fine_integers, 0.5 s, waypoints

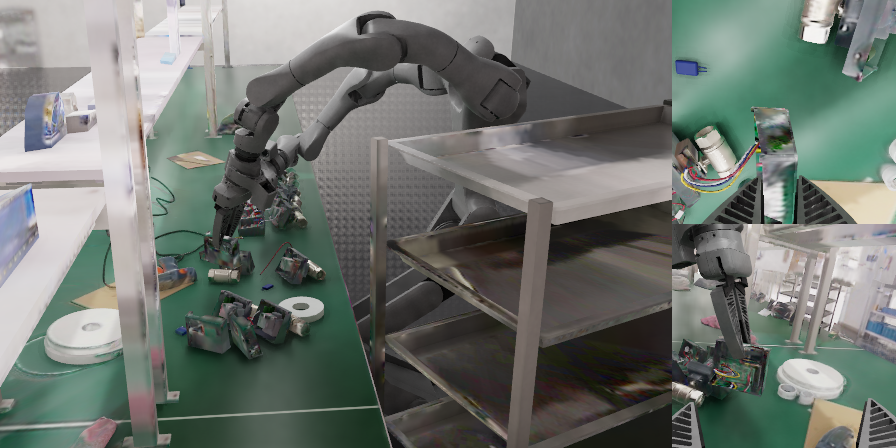R 603 -122 196, 44 88 -17, 89 -41 21, 119. L 638 105 166, 29 -22 -93, 58 81 -1, 23. Camera 528 1787 815, -9 -93 -34, -99 10 0
60298,-12164,19649,-16253,-12554,-15593,11894,63772,10541,16611,8520,26484,-1749,2300

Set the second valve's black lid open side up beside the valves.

60300,-12170,19642,-16265,-12558,-15590,12000,64504,-2688,20963,5417,25257,-1147,1877
